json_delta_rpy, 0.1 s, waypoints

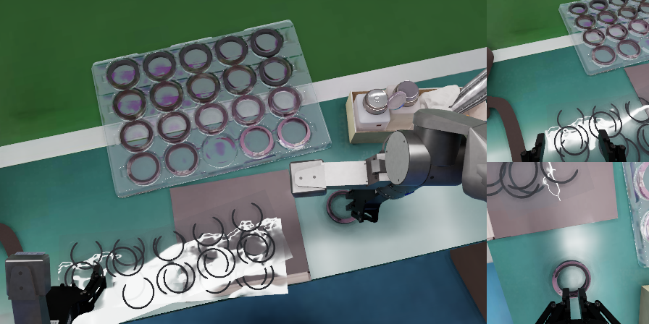R 401 -211 41, 10 16 -98, 97 -22 6, 11. L 378 233 81, 75 -17 -65, -21 -98 0, 69. Camera 169 20 998, 33 -8 -94, -22 -97 0

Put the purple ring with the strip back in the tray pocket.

{"right": {"position": {"x": 2.4, "y": 7.3, "z": -13.3}, "rotation": {"roll": 0.0, "pitch": 0.1, "yaw": -0.3}, "grip": 0.14}, "left": {"position": {"x": 0.1, "y": -0.1, "z": -0.8}, "rotation": {"roll": -0.1, "pitch": -0.6, "yaw": 0.1}, "grip": 1.00}}
